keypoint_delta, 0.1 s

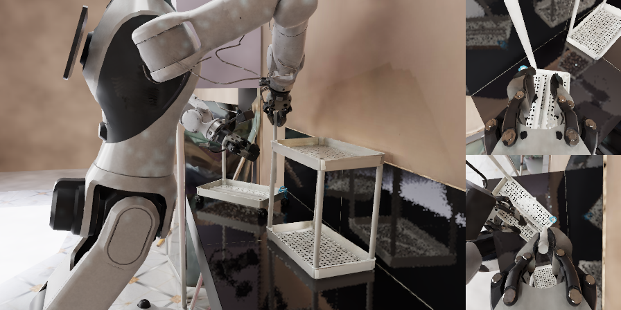R 140 147 1362, -6 82 57, 99 0 11, 11. L 69 261 1367, 79 47 -39, -47 5 -88, 22. Camera 448, 0 19 98, 100 0 0

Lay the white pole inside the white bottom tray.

R488499482502500499481500499 L488515494523440491523442501
